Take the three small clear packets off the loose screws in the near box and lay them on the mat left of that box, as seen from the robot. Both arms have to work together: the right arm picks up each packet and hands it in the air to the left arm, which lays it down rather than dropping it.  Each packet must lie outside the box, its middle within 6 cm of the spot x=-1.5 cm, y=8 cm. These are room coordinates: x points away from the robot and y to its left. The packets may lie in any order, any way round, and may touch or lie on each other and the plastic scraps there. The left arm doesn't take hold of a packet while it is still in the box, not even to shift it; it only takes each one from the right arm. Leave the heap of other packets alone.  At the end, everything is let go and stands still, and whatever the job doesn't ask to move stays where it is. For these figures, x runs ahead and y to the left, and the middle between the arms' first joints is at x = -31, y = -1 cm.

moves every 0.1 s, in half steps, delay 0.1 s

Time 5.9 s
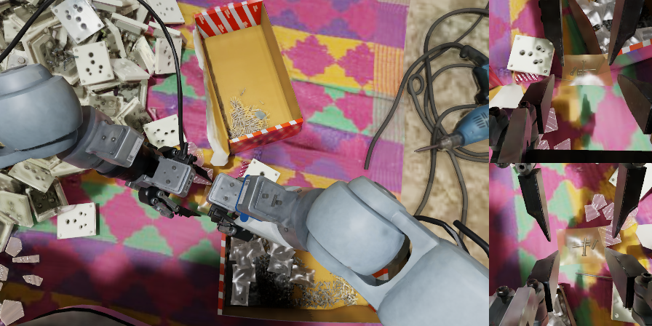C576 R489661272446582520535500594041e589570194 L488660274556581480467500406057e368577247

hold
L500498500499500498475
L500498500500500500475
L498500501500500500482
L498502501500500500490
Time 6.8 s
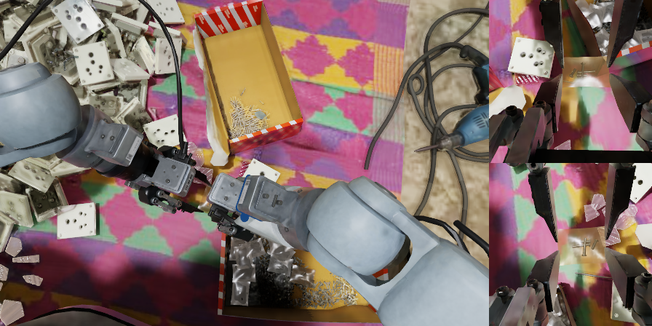C576 R489661273446582520535500594042e589570194 L488660274556580480466500406043e368577247

R499500498498500501513
R520498492500500500510
R541498484
R576498459498496494500 L491510506
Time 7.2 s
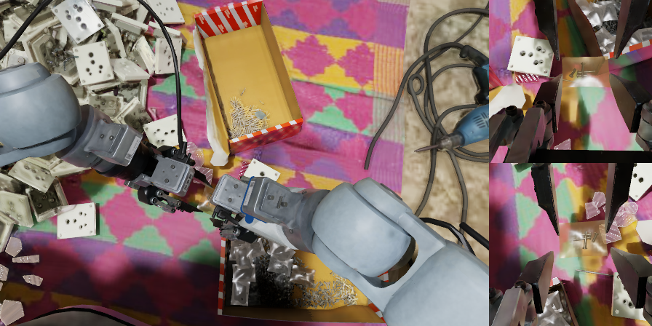C576 R494661271446582520535500594053e592566191 L488660274556580480467499406043e368577246

R595496437497492493500 L479524513
R605498424497488488500 L472562515495490487490
R603498417496486484500 L475590514490480476490
R597502412494484485500 L471610503487476477490
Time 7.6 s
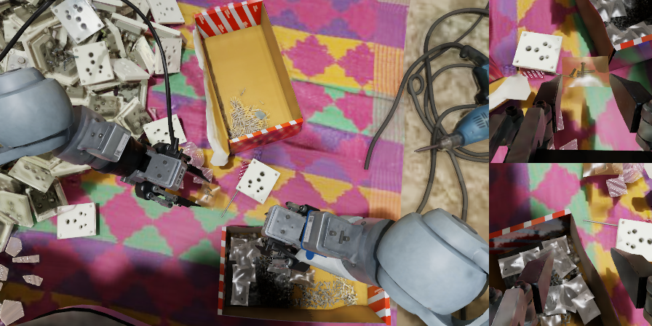C576 R515661256452587514528500596053e599555182 L485669278565573482472501404043e369578243

R595508413496484484500 L483602500488478475490
R580548425497488488500 L489588500493484481490
R561582437496490491500 L487582499494488491490
R538602459496496495500 L494560500499494496490
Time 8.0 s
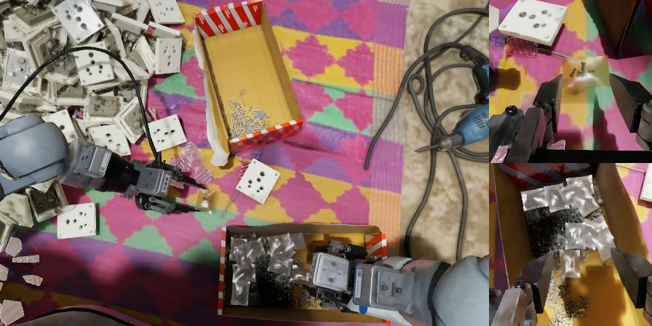C576 R530667243458590509519499598053e603547175 L483685277576563486482500402043e373583237

R515600483e476554505 L496548501
R502574495e476550505 L501530502
R502550495 L503520501
R501522504 L503510501
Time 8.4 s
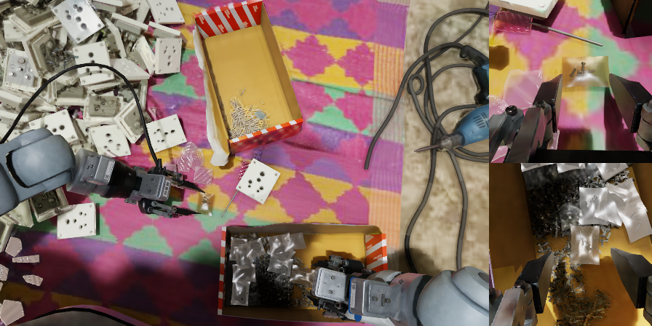C576 R533683239459591507518500598053e599554176 L482693277577562487484499401043e377587237

R499508503 L503502501
hold
R496502501 L504498499
L504498499
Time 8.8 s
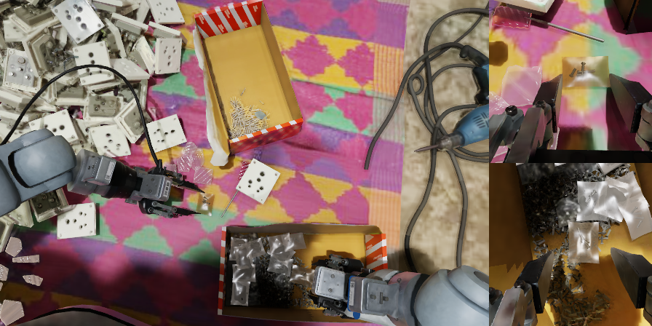C576 R533685239460591507519500598053e599555176 L482694278577562487484499401043e378587237

L504498499
L504498499
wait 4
R501512502500500500492 L501500502500500500514
R503526503500500500492 L500500500500500500514
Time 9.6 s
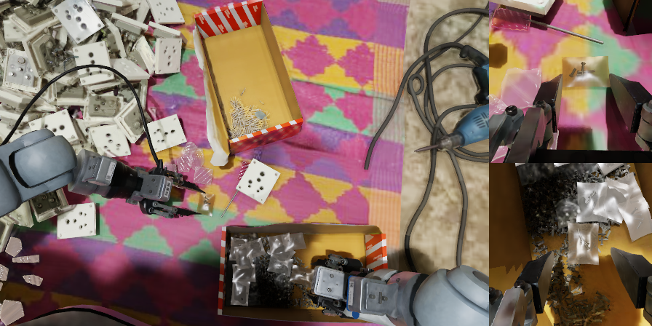C576 R533686240459591508518500598051e598556177 L483694277577562487484499401044e378587237

R505532502499500498494 L500500500500500500512
R506532498
R501522497
R502516495
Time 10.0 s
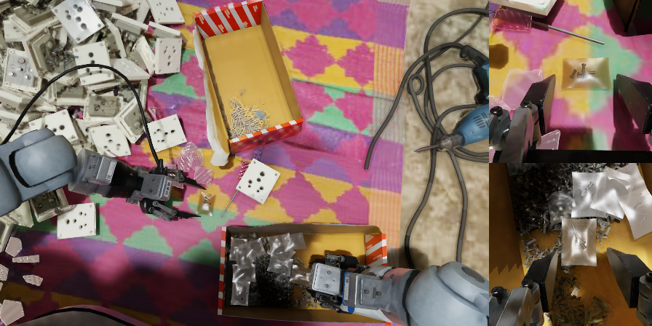C576 R533691240460591508518500598046e597559178 L483694278577562487484499401056e378587237

R501508497
R500504496
R499500498
hold
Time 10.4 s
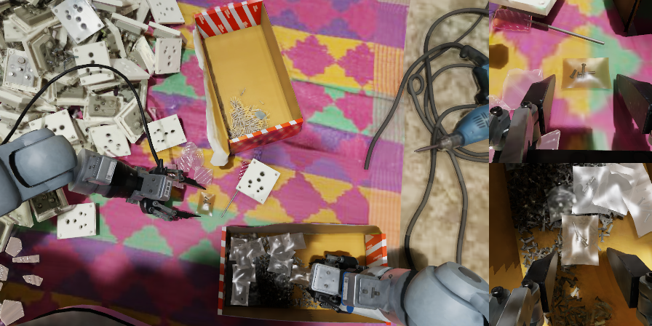C576 R533692240460591508519500598046e596560178 L483694278577562487484499401056e378587237

R499500498500500500475 L500494500
R499500498500500500475 L500486500
R499500496498500501481 L496468501499502503500
R500500496498500501490 L494454502
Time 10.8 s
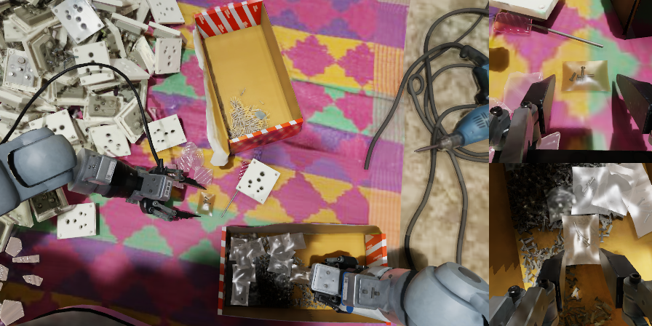C576 R533692240460591508518500598030e597559178 L482692277576563486483499401056e376585237

R501480497500500500491 L500434504503506507500
R500460500500500500491 L500426500503512514500
R499418503500500506490 L505414502507516517500
R497386510504502511490 L507412506507516519500
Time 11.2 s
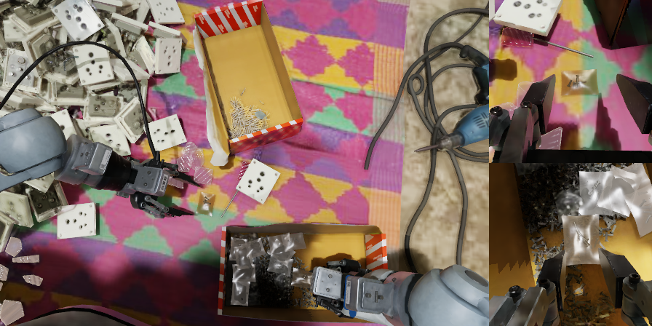C576 R533685239458591506519502598030e599555176 L480679278568571483477498403056e370580240

R484378526507506519490 L513416499508516516500
R461382537508506525490 L516422496508514514500
R434418562506508521490 L520436490504510511500
R419452579506512515490 L524444490505508507500
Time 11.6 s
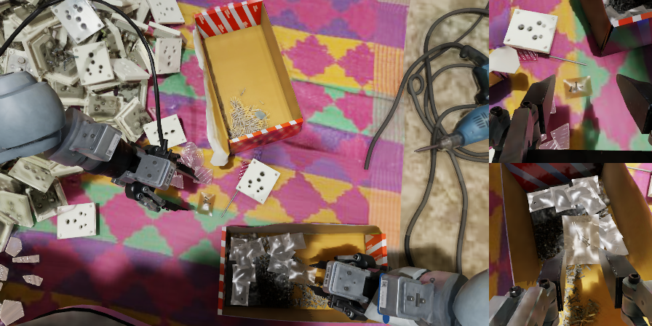C576 R528664245447584512524501597030e601549173 L482665277558579480469499405056e367576244

R399478587504512509490e470572533 L523462489503506503500
R403492588501512504490e460584541 L525476488
R397496582501510502490 L520490490
R401500576502510499490 L515494490
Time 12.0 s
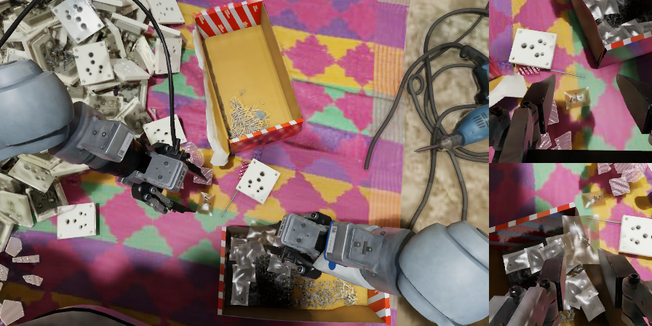C576 R507662262446582517532501595030e595561181 L486660275556580480467499406056e367576246

R410498561503506501490 L506496498
R421498544 L504498499
R449502529 L501498502
R464498518
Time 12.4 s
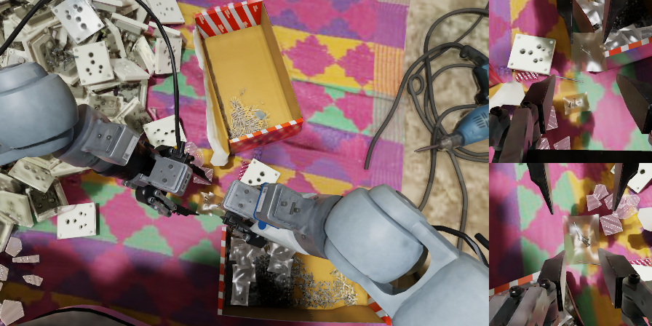C576 R491661271445581519534501594030e588571189 L487660274556580480467499406056e368576246

R488502509
R495500504
R501500504
R501498504
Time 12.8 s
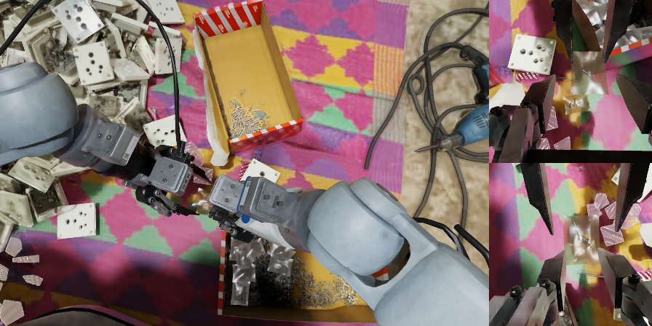C576 R489661272446582520535500594030e587573191 L487660275556580480467500406056e368576246

R501498504
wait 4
L499504498500500500486
L499508496500500500486
L500508496500500500490
L499506496
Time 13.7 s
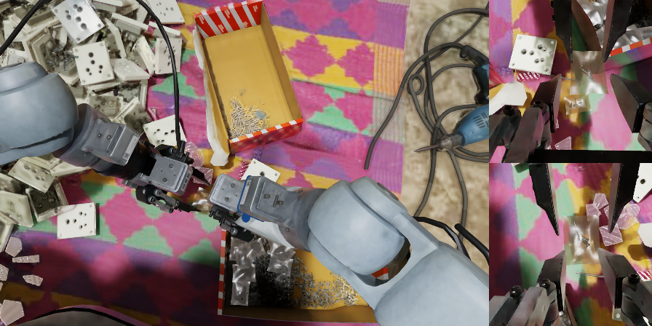C576 R489661272446582520535500594030e587573191 L487660275556580480467500406044e368576246

L499504496
L499504498
L499504498
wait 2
L501500497500500500477
L499500498500500500477
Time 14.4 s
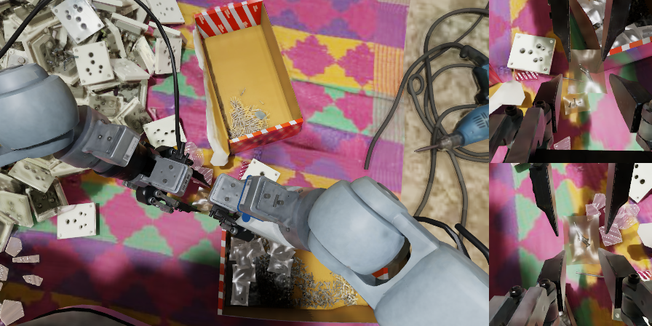C576 R489661272446582520535500594030e587573191 L487660274556580480467500406040e368577246

L499500498500500500484
L500500500500500500489
L500500500500500500489
L500500500500500500490
R500500500500502500516
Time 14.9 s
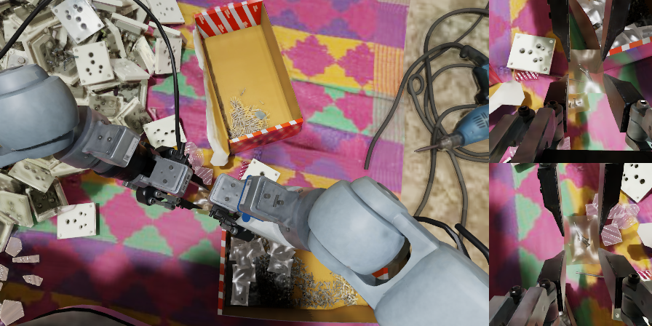C576 R489661272446582520535500594030e587572191 L487661274556580480467500406031e368577246

R500500500500502500516
R522500489500500500513
R543500479
R582500451499496496500 L479504502
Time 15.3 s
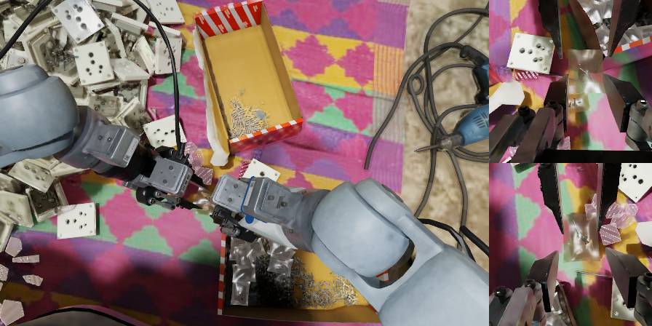C576 R493661271446582520535500594044e590569188 L487661274556580480467500406031e367576246

R602498427497492493500 L457510504
R610502409496490491500 L426540510496490491490
R601504402496488491500 L413566513493482483490
R584546407495488493500 L417600507492478484490
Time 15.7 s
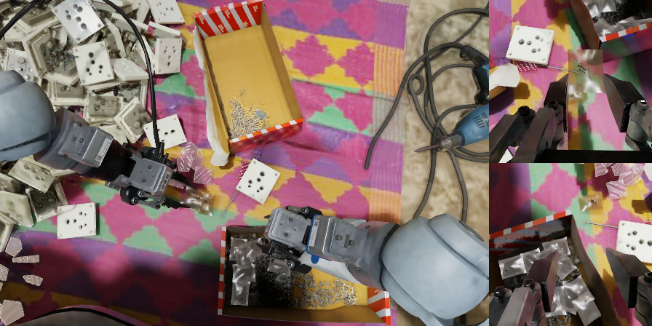C576 R512661258449584516529499596044e597559179 L479664275562576481469501405031e363574243

R570582421495490493500 L449608507493476483490
R546604447496496495500 L475602501493482488490
R526606474 L481594501495488493490
R505580491e474546506 L492572507499494496490
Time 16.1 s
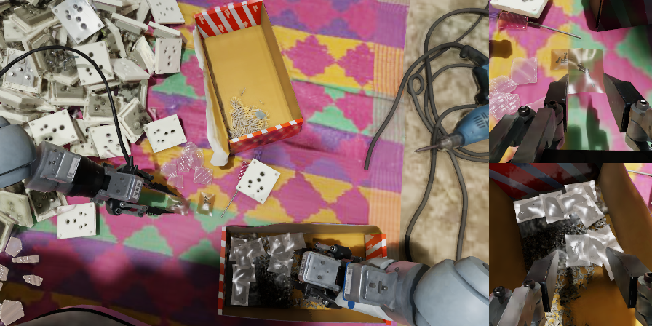C576 R523678246450586512523500597044e598556174 L470685275573567486482499402031e365577235

R506556493e478534500 L494560507
R506526498 L497540508
R504510499 L496528506
L496514506
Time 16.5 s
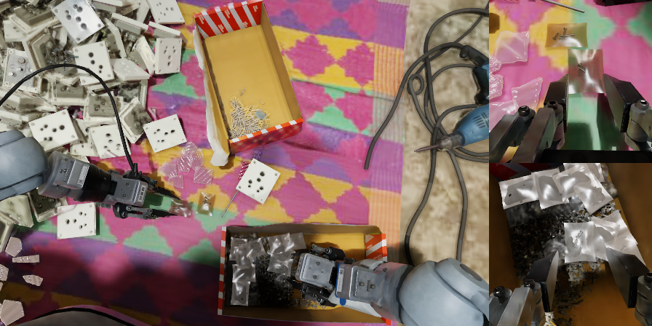C576 R524685245451586512524500597044e595562175 L470694275573567487483499401031e370582235

L500504506
L502500506
L502498506
L500498504
L500500504
L500500504
hold
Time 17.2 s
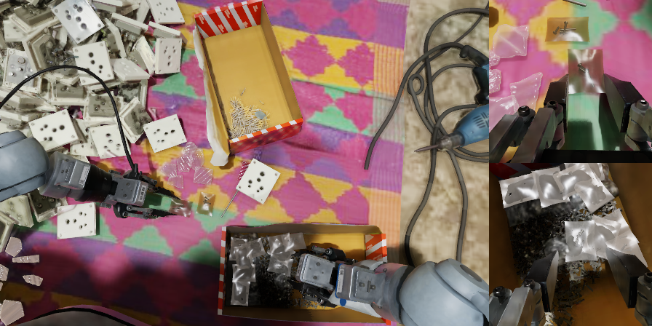C576 R524685245451586512524500597044e595562175 L470694276573567487483499401031e371582235

hold
hold
R500512500 L500500500501500502514
R500526500 L500500500501500502514
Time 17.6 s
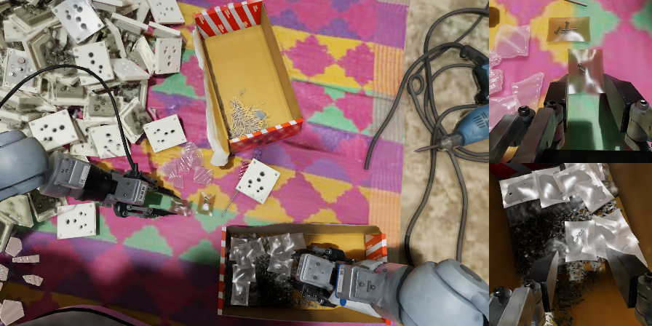C576 R524686245451586512524500597044e594562175 L469695276573567487483499401032e371582235

R501532497 L502498499500500500511
R503532497
R503524497
R502516499
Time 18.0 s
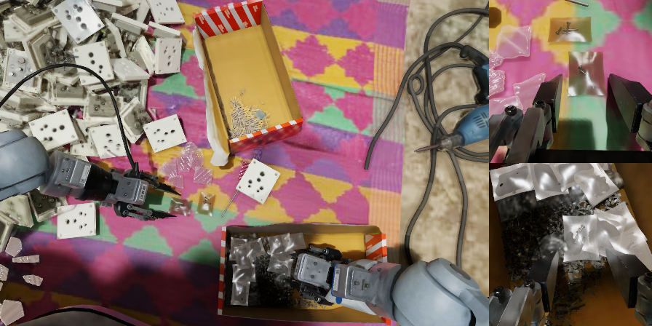C576 R524691245451586512524500597044e593565176 L470694276573567487483499401043e371582235

R502508499
hold
hold
hold
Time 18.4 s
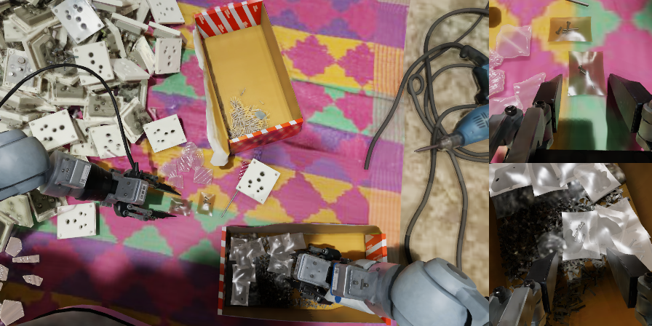C576 R524692245451586512524500597044e592566177 L470694276573567487483499401043e370582235

R499500498499502498476 L499488498500500500512
R499500498499502498476 L497476499500500500512
R500500496500500500482 L499448503501502502508
R500500496500500500490 L498426505501504504500
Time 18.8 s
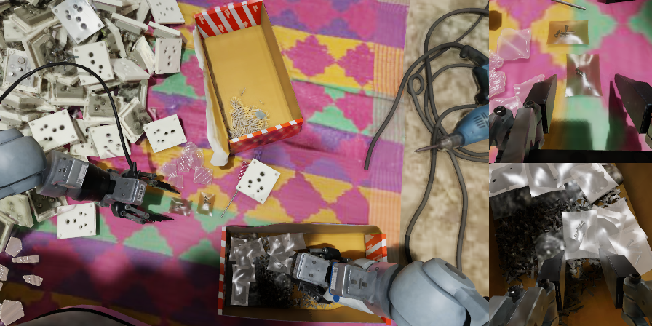C576 R524692245451586512524500597031e592565177 L469692276572568487483499401053e368580235

R503480497500500500490 L504404505503510507500
R502458499500500500491 L505398502504514511500
R500414504501502504490 L529394502507518512500
R494380511503502507490 L545400499507518512500
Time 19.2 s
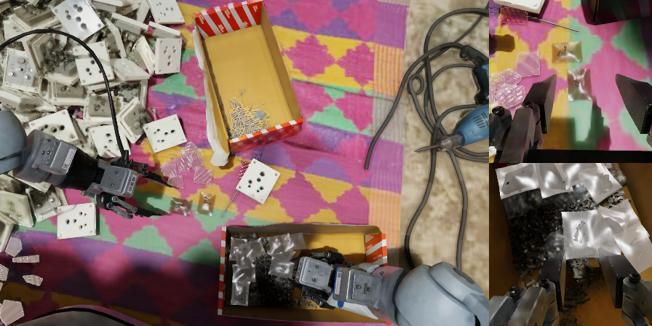C576 R524687243451586511524501597030e594562175 L467675276565574483477498403054e361572238

R478372532506504510490 L568420499506516510500
R455378550507506512490 L573446495506512509500
R430418573506508509490 L572468491503508503500
R416454591504510505490 L560482494
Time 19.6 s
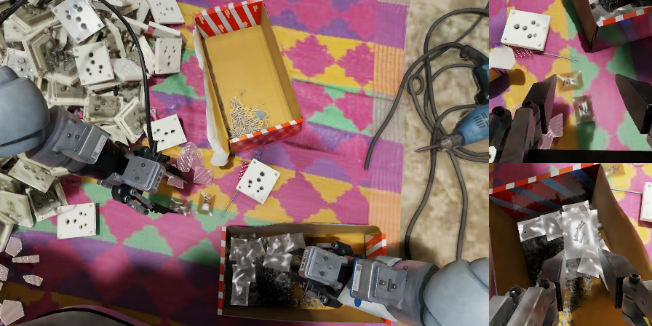C576 R518664251446583516529501596030e597557174 L481662275556580480468499405054e364573244

R397478594503508503490e455584550 L538494498
R399490594503508501490e445586556 L526496500
R408496571501506502490 L512498502
R422498552501504502490 L505498502
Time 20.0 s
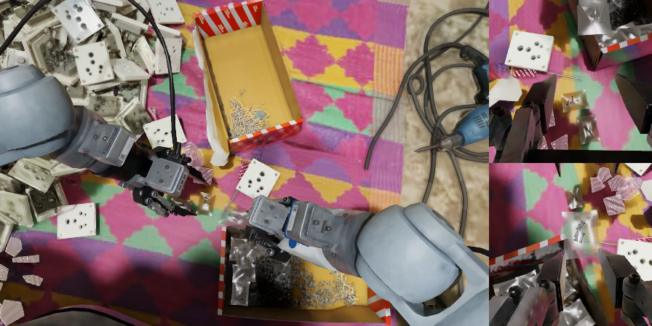C576 R500662266446582519534501594030e591568182 L486661274556580480467499406054e367576246

R447498534
R461496520
R485498512
R494496507
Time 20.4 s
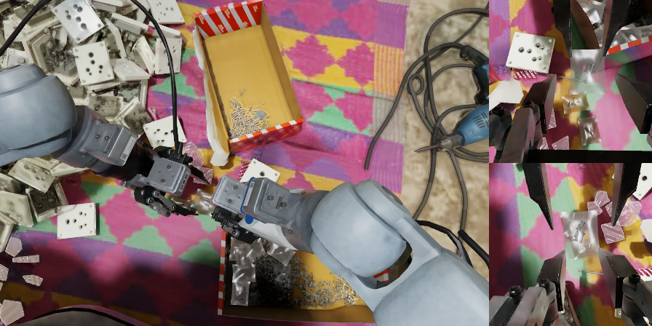C576 R489662272445581519535501594030e585575188 L486661274556580480467499406054e368577246

R502498506
R502498506
R502498506
R502498506
R500498504
hold
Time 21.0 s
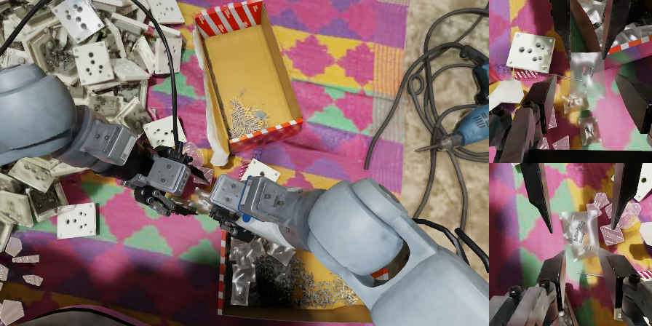C576 R489662272445582519535501594030e584575188 L486661274556580480467499406054e368577246

hold
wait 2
L500502500500500500486
L500506500500500500486
L502504499500500500490
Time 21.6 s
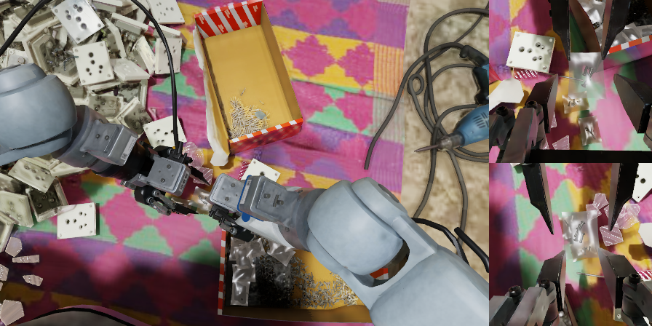C576 R489662272446582520535501594030e584575188 L486661274556580480467499406043e368577246

hold
hold
hold
hold
L500500500500500500479
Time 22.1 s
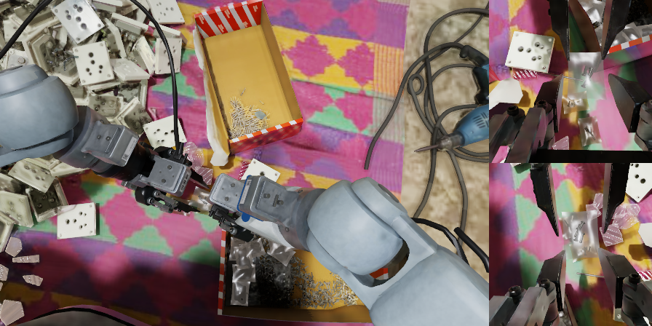C576 R489662272446582520535501594030e584575188 L486661274556580480467499406041e368577246

L500500500500500500479
L500500500500500500485
L500500500500500500489
L500500500500500500490
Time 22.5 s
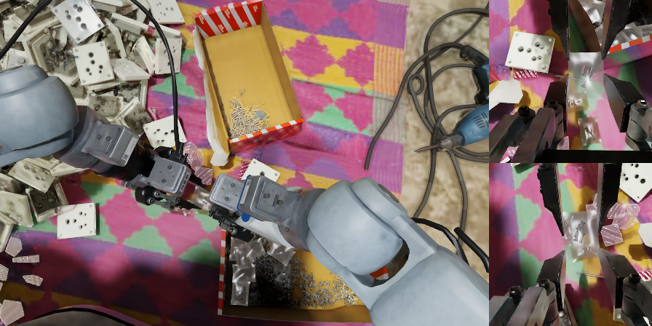C576 R489662272446582520535501594030e584575188 L486661274556580480467499406031e368577246

L500500500500500500490
R500498500500500500516
R502498499500500500516
R520494492500500500513 L484504515
R541490484 L467508530
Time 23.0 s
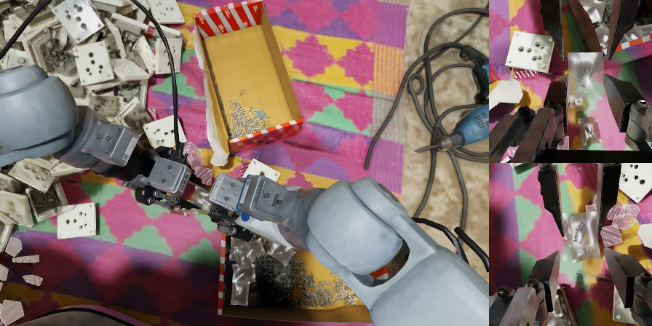C576 R490661272445581520535501594043e585574188 L486661274556580479467499406031e368577246

R568482475 L443536557499490496490
R577476467 L431558570497482493490
R563482473 L434592552496478495490
R539490480 L453604534496476495490
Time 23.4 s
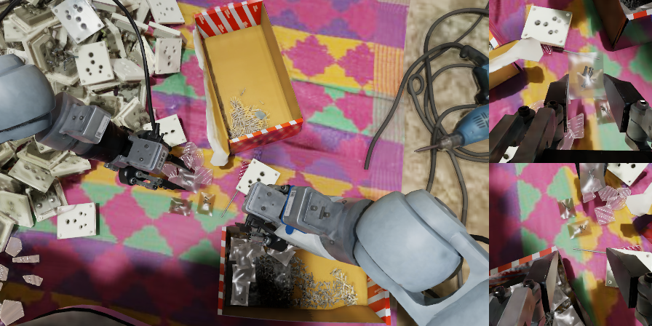C576 R503657268446582520535500594045e591567182 L477669285561577483473501404031e366576245

R514494486 L477600507495482493490
R508500493 L484592502497488497490
R498500494 L489572500
R498502494 L493560498
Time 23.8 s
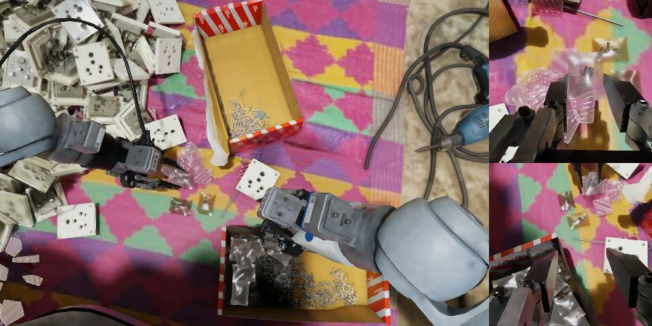C576 R506656267446582520535500594045e593564180 L473688287566574488483499401031e371581241

R498502494 L495538504
R500502494 L496528501
R500500496 L496514501
L498506501
